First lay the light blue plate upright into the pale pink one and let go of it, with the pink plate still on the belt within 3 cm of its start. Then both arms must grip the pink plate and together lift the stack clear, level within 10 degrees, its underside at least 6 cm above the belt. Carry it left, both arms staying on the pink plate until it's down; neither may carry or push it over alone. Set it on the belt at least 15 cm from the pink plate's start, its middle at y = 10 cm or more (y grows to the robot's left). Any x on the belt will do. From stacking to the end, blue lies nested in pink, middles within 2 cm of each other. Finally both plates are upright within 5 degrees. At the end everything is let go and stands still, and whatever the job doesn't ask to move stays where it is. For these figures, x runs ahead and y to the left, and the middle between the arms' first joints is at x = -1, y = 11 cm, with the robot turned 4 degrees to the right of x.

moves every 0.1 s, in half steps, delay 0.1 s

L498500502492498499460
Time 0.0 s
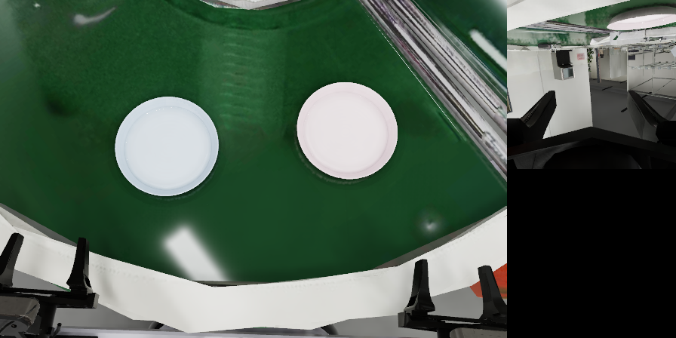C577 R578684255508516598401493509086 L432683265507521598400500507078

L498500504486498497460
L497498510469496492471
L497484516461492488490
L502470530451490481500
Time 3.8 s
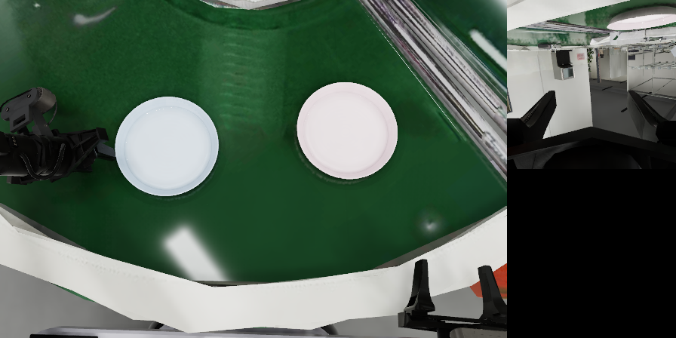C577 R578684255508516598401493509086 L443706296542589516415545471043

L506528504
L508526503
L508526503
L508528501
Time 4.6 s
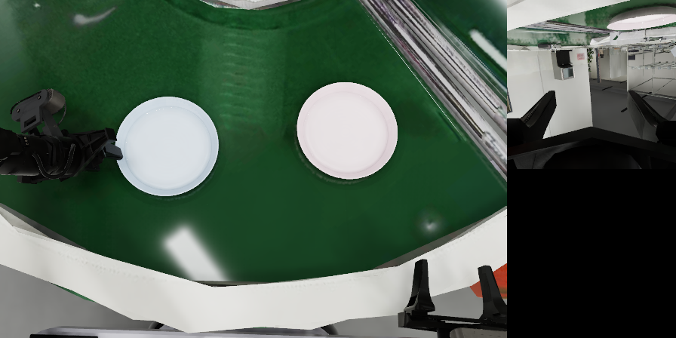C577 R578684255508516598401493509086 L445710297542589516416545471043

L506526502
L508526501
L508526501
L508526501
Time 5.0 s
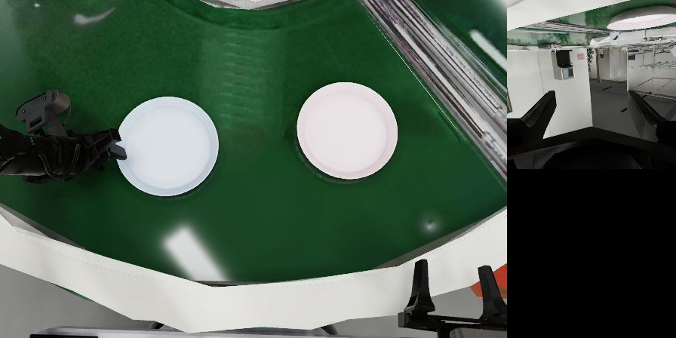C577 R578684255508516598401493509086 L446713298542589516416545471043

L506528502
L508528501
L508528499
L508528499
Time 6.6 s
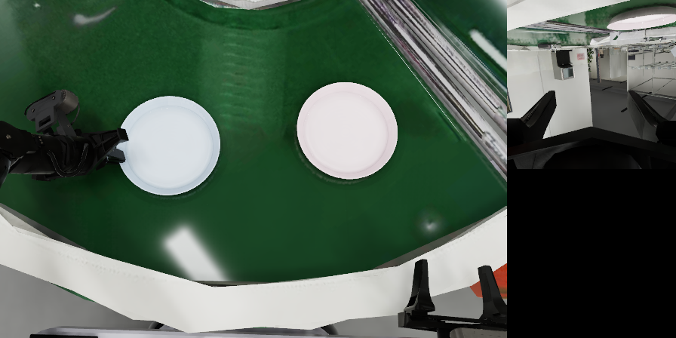C577 R578684255508516598401493509086 L449714299544588517416547472004

L498504502
L498504500
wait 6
R500498502492500503460 L502488500
R502494504486502505460 L508472501500500496497
R503486512473502510465 L536452506500502494497
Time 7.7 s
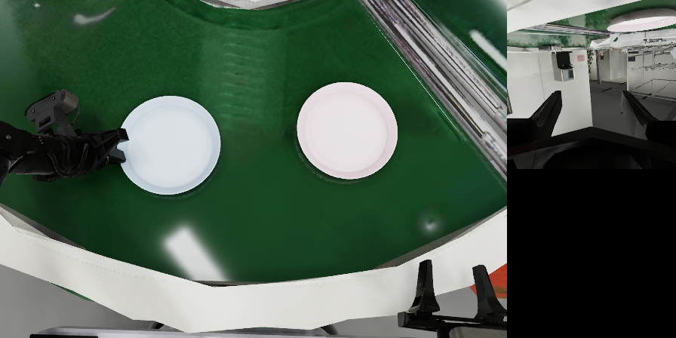C577 R578688254507524597401492510047 L449714299544588516417547470004

R503464520465504512483 L565432510502504494497
R502444538457504519494 L607424513504508496497
R501442554449504523500 L639422511506514496497
R501454572446502529500 L657432510506516498497
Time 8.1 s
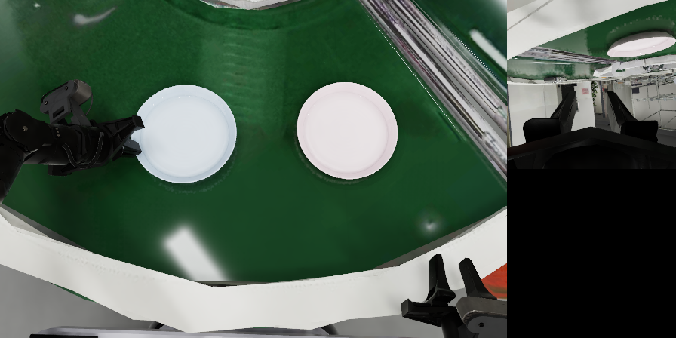C577 R578686257506549587402487515036 L463707302546587516418548468003

R497464582446498531500 L661440512506514498497
R496480594448494533500 L661454514504512498497
R494490603450492537500 L659460518506512498497
R495506609453490541500 L660462520508512497497
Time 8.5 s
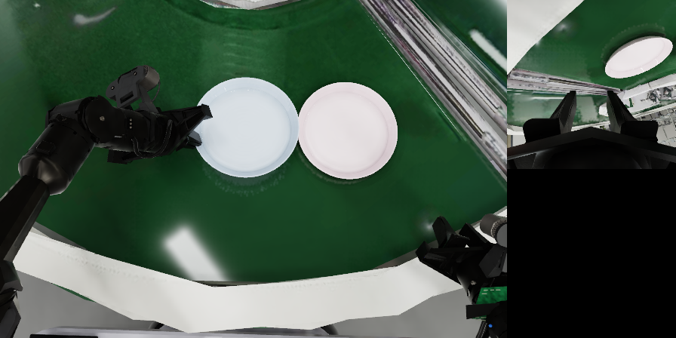C577 R578685271495576565406475522036 L489703304547587512417548471003

R493516611455488545500 L660460520510510497497
R492522601461488545500 L647460519510510497497
R492522589467488544500 L635458517510510497497
R488514567476488540500 L611458517512508497497
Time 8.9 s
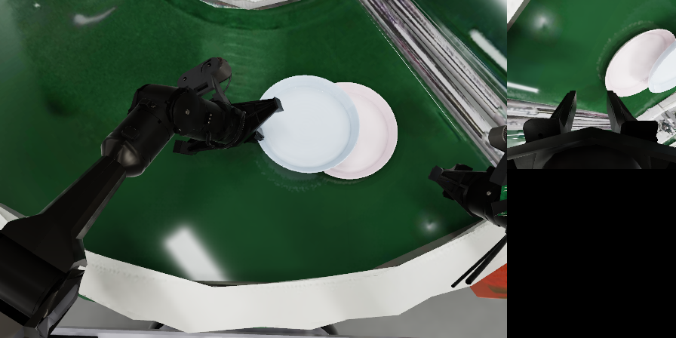C577 R580695289475588541413461529036 L513704306547588508416547473003

R485504551484488535500 L591456516514508495497
R480484531492488529500 L565452514516508495497
R477468517497488522500 L545448513516506495497
R474452504503488518500 L527442510518506495497
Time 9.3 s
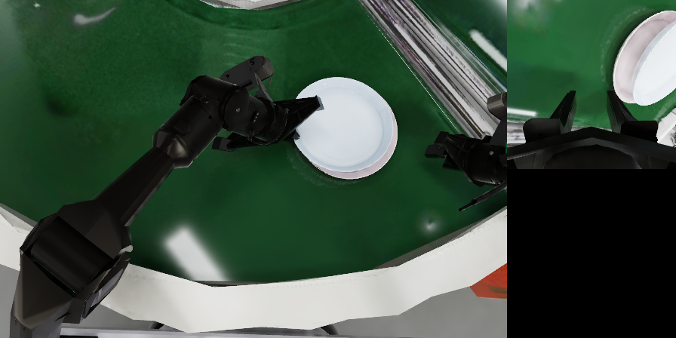C577 R581704297464588532418454533036 L524708307546589506415545473003

R474442498505490514500 L517438511518506493497
R474438496507490512500 L515436509518506493497
R474436494507492512500 L513436509518506493497
R474438494507492512500 L513434509518506493497
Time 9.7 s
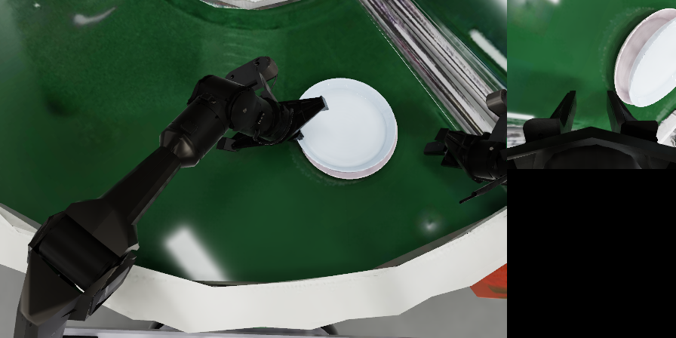C577 R581704297462587531418453533036 L525708308545589506415545473003

R474438494507492512500 L513434509520506493497
R475446492505490510500 L511442509518506493497
R479462489502492506500 L508456507514504495497
R483480487498494504500 L506476508508502496497
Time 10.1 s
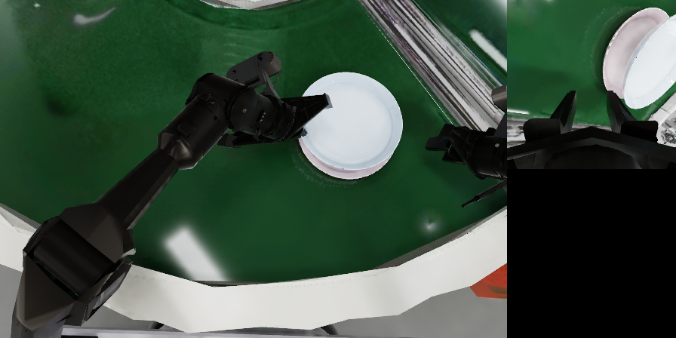C577 R579698298459585533419449529036 L526701308548587510415549478003

R489492491 L502492506
R494500494 L500498504
hold
hold
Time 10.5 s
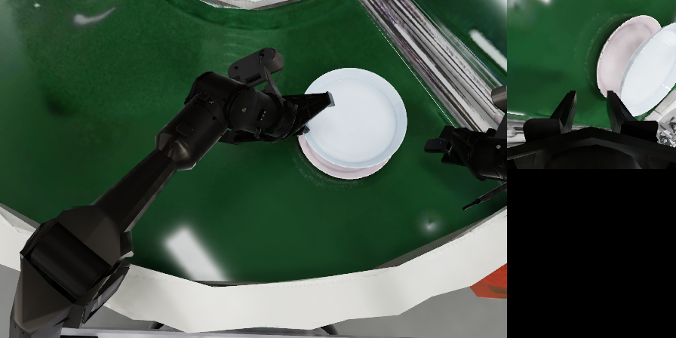C577 R578697297458585532419449528036 L527700309548587511416549479003

hold
hold
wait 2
R496504502 L502512498502500502497
R494508502 L502520496
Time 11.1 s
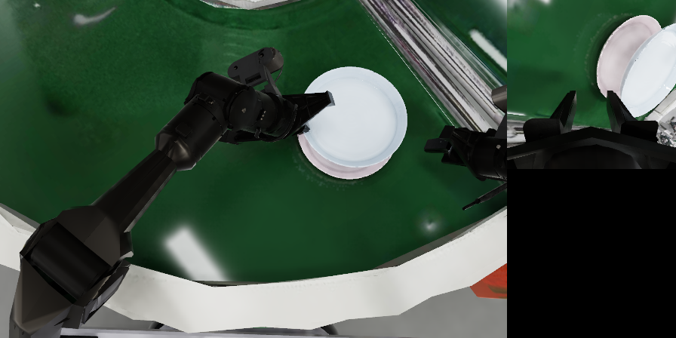C577 R578697297458585532419449529036 L527700309548587512416550479003

R488516507 L504534494506500504497
R483524511 L505546492506500504497
R477534515 L508548494506502504497
R473544518 L504546496
